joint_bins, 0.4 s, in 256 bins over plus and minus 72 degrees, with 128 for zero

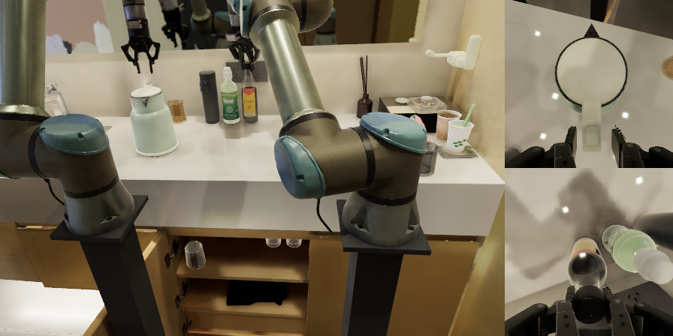R joints 108 -32 33 -99 -97 40, 810 64 233, 16 -6 -99, 37 93 0, 33. L joints 89 -60 72 -91 -94 -15, 641 420 275, -20 -5 -98, -26 96 1, 40. Camera -611 -143 592, 86 13 -50, 12 -99 -6

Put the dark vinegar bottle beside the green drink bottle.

128 128 128 128 128 128 1 128 128 128 128 128 128 117
